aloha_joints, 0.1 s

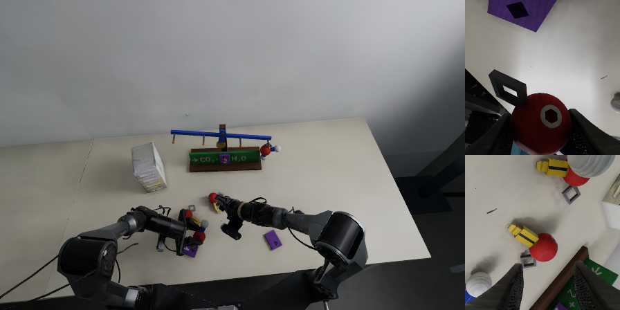R joints 47 96 -44 -34 -2 -69, 275 0 109, 46 52 -72, 31 66 68, 42. L joints -11 98 -32 -66 55 -54, 182 99 88, -13 -72 -68, 98 -1 -18, 45. Camera -87 -25 983, 56 -3 -83, -9 -100 -3
[-0.197, 1.710, -0.558, -1.148, 0.962, -0.941, 0.45, 0.818, 1.684, -0.762, -0.589, -0.031, -1.203, 0.42]

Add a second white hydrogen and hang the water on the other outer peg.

[-0.197, 1.715, -0.563, -1.132, 0.968, -0.954, 0.00, 0.800, 1.749, -0.883, -0.500, 0.171, -1.154, 0.43]
